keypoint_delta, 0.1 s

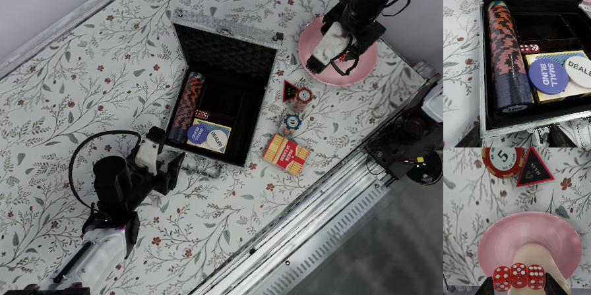R 246 634 368, 2 100 -1, -69 3 72, 44. L -128 736 166, 44 53 72, 88 -11 -46, 62. Camera 767, -1 97 23, 100 1 0

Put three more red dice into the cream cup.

R519490532490502505501499500 L500502498483504506513504488
